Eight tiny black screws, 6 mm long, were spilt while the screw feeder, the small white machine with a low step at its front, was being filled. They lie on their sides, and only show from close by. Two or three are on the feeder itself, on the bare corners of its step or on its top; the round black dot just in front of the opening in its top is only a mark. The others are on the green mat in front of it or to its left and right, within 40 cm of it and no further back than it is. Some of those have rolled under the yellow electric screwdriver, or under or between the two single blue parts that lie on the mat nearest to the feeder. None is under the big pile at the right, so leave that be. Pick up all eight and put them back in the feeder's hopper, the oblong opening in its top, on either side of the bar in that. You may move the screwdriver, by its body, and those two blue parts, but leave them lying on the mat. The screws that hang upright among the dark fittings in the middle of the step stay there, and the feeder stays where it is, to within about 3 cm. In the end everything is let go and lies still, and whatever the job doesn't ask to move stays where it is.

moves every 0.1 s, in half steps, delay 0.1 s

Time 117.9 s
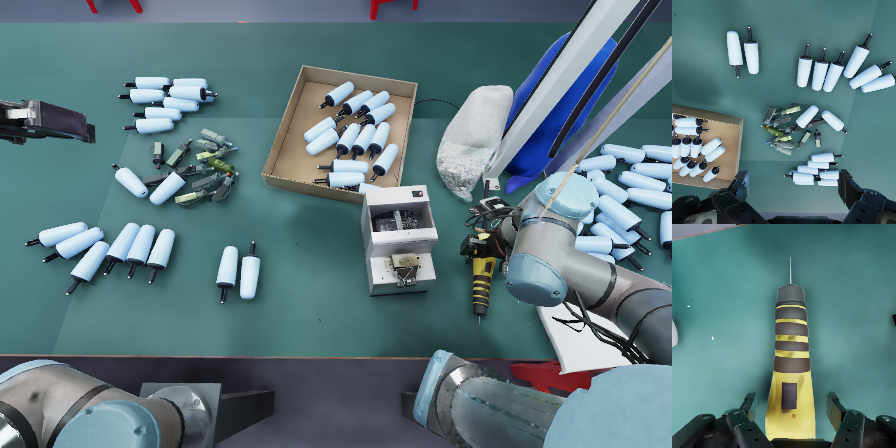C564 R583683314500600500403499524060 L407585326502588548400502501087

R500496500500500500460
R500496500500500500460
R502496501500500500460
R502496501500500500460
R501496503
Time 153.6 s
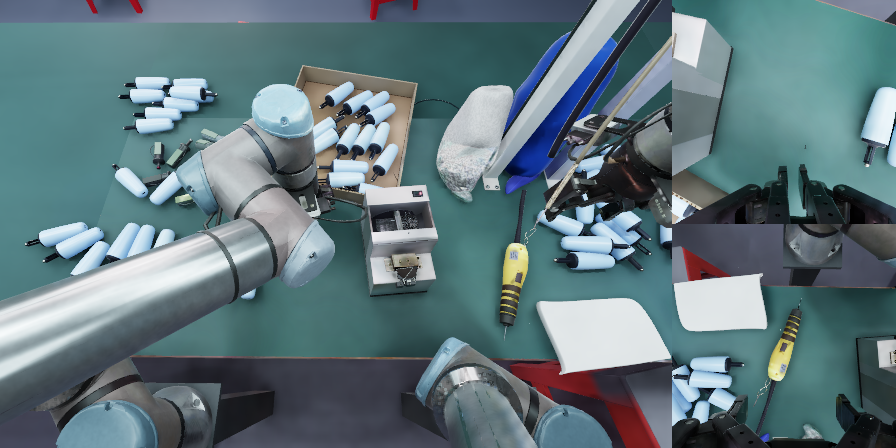C564 R597624315500600500400500500087 L479660331500600500404499471014

L462606498500492500500
L478584499500494500500
L489554498
L494532499
L498518499
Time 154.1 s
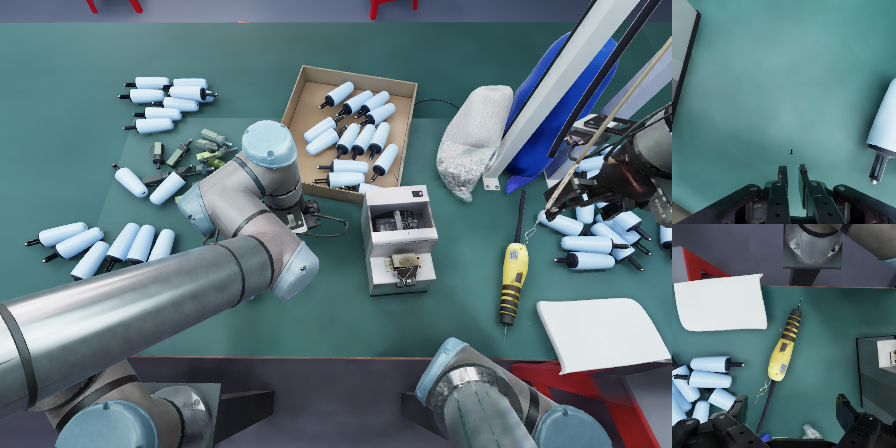C564 R597624315500600500400500500087 L473676331500600500406499466014

L500508500
L500504500
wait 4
L502508497
L502516492500504500500
L505528487
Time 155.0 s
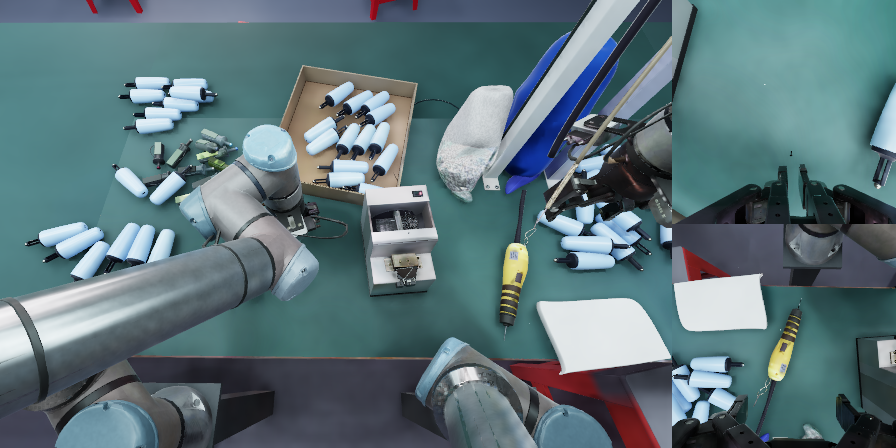C564 R597624315500600500400500500087 L473678331500600500406499466014

L507536481500506500500
L508540482500506500500
L508542482500508500500
L505534487500508500500
L505528491500508500500
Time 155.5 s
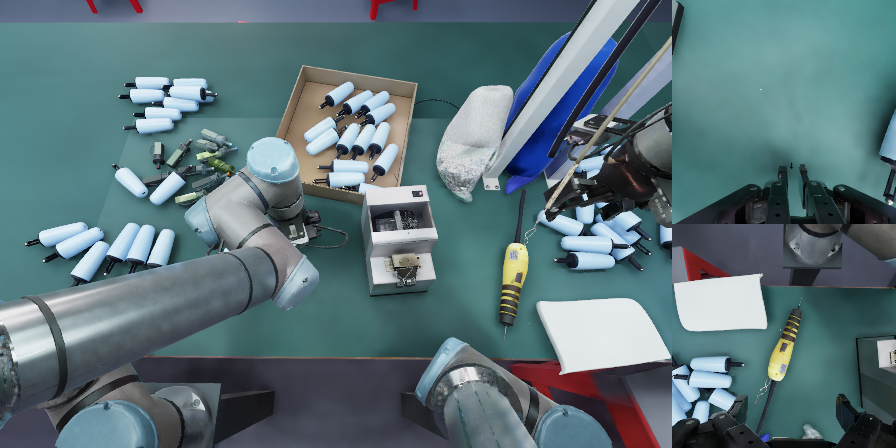C564 R597624315500600500400500500087 L474683328500600500405499469014

L503518495
L502510497500502500500
L501506498
L501502498500496500500
hold
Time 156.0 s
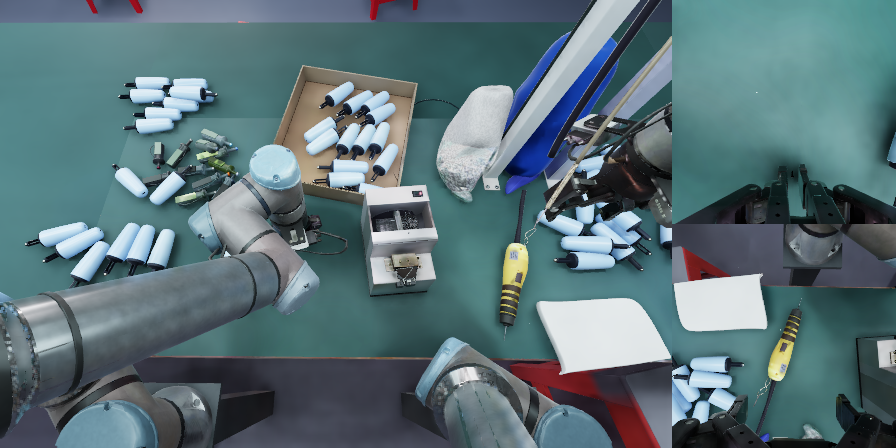C564 R597624315500600500400500500087 L474686328500600500405499470014

hold
L502500501500494500486
L502500501500494500487
L502500501500494500486
hold
